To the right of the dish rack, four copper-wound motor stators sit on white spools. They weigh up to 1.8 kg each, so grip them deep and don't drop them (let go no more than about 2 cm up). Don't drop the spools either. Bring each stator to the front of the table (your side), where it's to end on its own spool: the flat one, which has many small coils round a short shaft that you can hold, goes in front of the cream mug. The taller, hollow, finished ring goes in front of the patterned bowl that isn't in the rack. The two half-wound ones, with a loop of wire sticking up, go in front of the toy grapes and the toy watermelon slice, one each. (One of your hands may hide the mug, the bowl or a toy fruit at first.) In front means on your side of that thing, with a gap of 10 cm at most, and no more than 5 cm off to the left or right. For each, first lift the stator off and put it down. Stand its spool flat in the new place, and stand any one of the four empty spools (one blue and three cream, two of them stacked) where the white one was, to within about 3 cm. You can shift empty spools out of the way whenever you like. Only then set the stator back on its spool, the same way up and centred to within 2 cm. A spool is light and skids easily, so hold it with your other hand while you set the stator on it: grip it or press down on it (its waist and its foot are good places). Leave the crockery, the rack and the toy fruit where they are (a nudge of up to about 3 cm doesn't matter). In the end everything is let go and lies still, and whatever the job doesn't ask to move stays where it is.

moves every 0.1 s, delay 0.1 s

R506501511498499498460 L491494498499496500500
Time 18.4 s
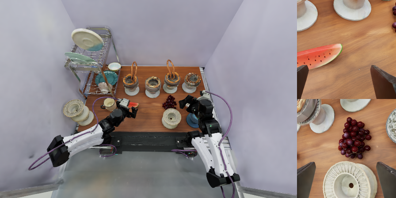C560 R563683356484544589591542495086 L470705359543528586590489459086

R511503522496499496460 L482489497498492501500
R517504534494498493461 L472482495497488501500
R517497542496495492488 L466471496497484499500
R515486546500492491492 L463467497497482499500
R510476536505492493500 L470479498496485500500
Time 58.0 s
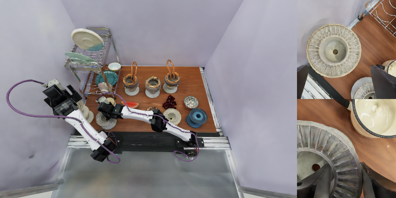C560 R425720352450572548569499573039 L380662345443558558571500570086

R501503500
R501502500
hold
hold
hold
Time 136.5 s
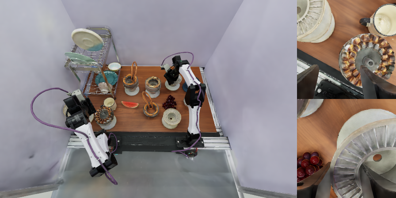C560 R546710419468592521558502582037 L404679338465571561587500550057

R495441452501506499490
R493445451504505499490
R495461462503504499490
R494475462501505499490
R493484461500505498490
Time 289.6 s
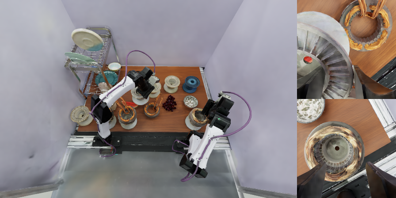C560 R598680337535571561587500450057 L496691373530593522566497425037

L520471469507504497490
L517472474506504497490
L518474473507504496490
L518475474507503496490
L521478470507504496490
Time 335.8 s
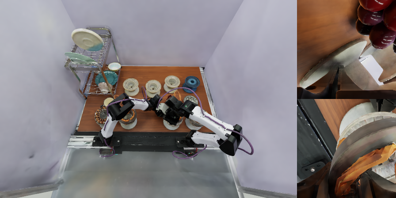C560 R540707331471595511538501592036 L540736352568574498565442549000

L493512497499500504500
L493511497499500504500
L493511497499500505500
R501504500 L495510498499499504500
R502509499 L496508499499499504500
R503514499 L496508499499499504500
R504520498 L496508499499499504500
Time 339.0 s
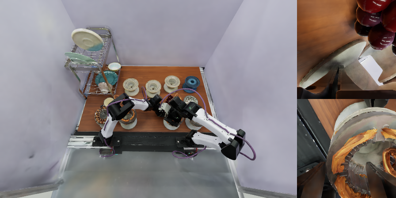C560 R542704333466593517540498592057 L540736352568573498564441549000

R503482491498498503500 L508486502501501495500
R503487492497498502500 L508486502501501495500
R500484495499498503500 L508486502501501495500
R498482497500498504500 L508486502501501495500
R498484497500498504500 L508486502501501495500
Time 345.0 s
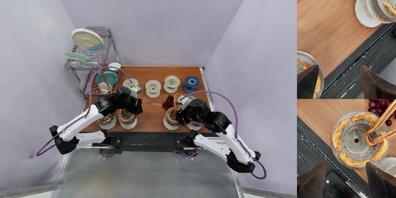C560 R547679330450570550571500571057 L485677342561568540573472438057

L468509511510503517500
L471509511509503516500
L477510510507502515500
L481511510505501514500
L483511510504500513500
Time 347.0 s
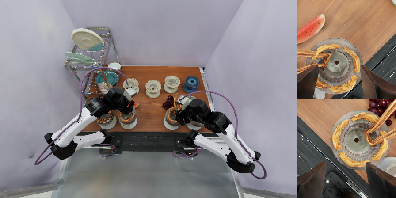C560 R547679330450571550570500571057 L470677345549572549571500429057

hold
hold
hold
hold
hold
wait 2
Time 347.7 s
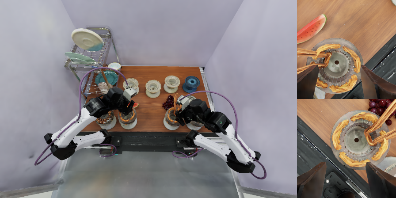C560 R547679330450571550570500571057 L470677345549572550571500429057

hold
hold
hold
hold
hold
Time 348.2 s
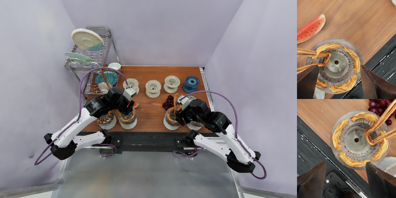C560 R547679330450571550570500571057 L470677345549572550571500430057

done
